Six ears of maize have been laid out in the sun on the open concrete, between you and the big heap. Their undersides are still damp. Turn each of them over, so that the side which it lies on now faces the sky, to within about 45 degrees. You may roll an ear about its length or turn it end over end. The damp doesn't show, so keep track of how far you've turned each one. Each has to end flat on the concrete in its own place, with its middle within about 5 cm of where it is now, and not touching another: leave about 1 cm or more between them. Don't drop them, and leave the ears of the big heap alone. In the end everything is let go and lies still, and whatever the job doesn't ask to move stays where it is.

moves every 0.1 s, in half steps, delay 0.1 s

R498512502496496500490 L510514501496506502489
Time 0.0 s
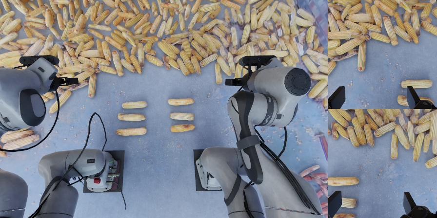C571 R588675344501588547600499500089e572629194 L394673345501587549600497503088e412627194

R498526502494492499490 L520526504495512507489
R494546505488486499492 L537548509489522511491
R493562509484480500500 L551566511485530515500
R495560511486480499500 L549562513487530515500
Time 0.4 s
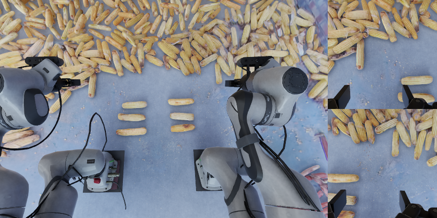C571 R587680344499590543600499504078e573627196 L397678345502589545600500496077e410625196

R495564515484478500500 L550566517486532517500
R498566516484476498500 L550568521486534519500
R500558516486478497500 L544560522490530517500
R500562518486478497500 L548564522488532517500
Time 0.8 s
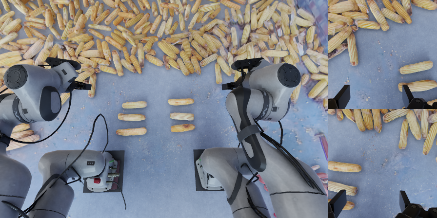C571 R586690344495594534599500514078e576621202 L405688346502593537598506481077e407620202

R500564518486478497500 L550568521488536517500
R500556518488480497500 L544560520490532517500
R500560518486478497500 L548564522488534517500
R500564520484476496500 L550568523488536517500
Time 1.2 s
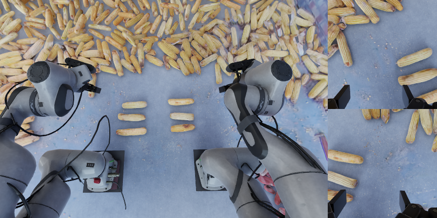C571 R585699345492596526597501523078e579615210 L412698348500596530593511466077e405614210

R502556520486478497500 L546560522489532515500
R502558522486478497500 L550564523488534517500
R504560524486478497500 L553566525486534517500
R504552524486480497500 L547556526487532515500
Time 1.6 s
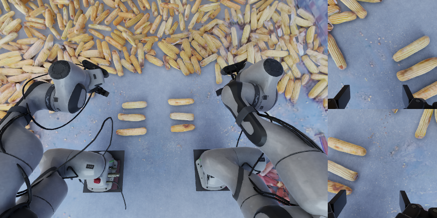C571 R584709345490598518594503533078e581610219 L419708349497597523586514451077e404608220

R504556526485478495500 L551560529487534515500
R504560526484476496500 L553564531486536517500
R504552526485480495500 L549556528487532515500
R504558526484478496500 L555562529485534515500
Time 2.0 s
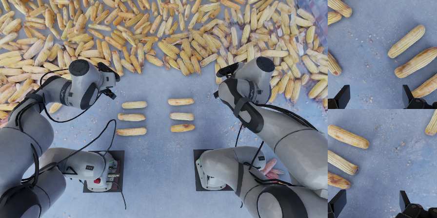C571 R583719346490599507590506543078e583605232 L427719350491598515575516436077e407603235

R505562528484478498500 L557566531485536515500
R505554528486480497500 L551558529487532515500
R505560528486480497500 L555564531487534515500
R501562530484478498500 L557568531485536515500
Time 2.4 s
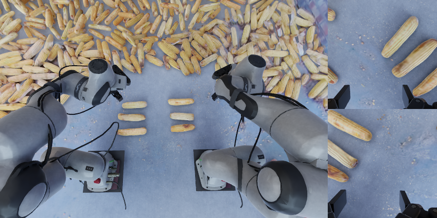C571 R583727347491600499586508550078e583602243 L433727351486599510565517426077e410601247

R501556528486480499500 L553560529487532513500
R499560530486480499500 L557566529485534513500
R499566530484478500500 L559570531485536513500
R499558528486482499500 L555562529487532513500
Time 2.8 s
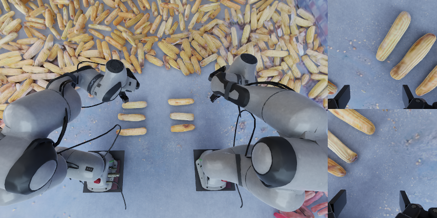C571 R582736347493599490581512558078e581601257 L440736353480598505552515416077e414601261

R499562528486480499500 L557568529485534513500
R499566530484480500500 L559572529483536514500
R501560528486482499500 L553562525485532513500
R501564530486480499500 L554566523483532516500
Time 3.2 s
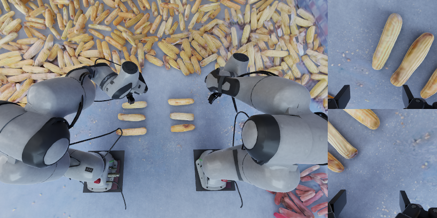C571 R581745348494598481575517564078e578602270 L448746355475597502537512408077e419604275

R501562530486480499500 L550562521483532516500
R499560528486482499500 L548558522483530516500
R498544526490486501500 L536540519487524513500
R496536524492488501500 L530534517489520511500
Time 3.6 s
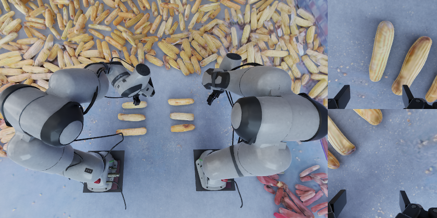C571 R581753350497596474569521569078e574605282 L454755357469595499524507403077e424608287

R496530522494490501500 L524526518491518511500
R496524520494490501500 L522522516491518511500
R496522518494492501500 L519520514493518509500
R494518519494492503500 L517516512493516509500
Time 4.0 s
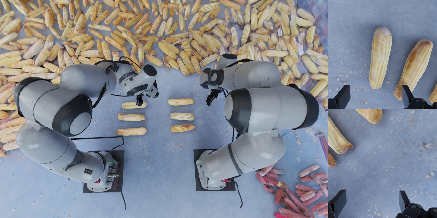C571 R581758351499596471566523572078e572607289 L458760358466594498517504402077e427612293

R494516517496494502500 L515514511493514509500
R493514515496494502500 L513510511495512509500
R495514515496494502500 L513510511495512507500
R493512515494494503500 L513510509495512507500
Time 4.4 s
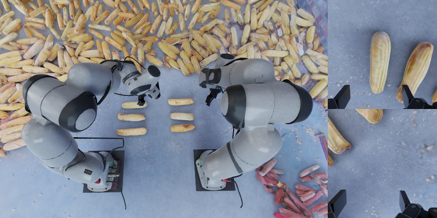C571 R581760351500595469564524573078e571609293 L460763359463593497513502401077e429615297

R495508515 L509506507497510506500
R495504513 L507500507497508506500
R495500511 L505496506498508504500
R495496509 L503494506498506504500
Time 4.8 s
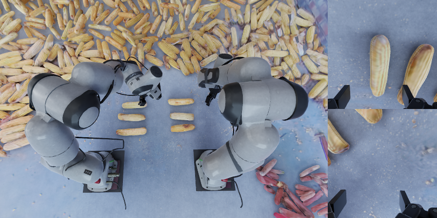C571 R581762352501595468563525574078e570610295 L461764359462593497511501401077e430616299

R495494509 L501492506498506504500
R495494509 L501492506498506504500
R495494507 L500494504
R496498504 L500496502
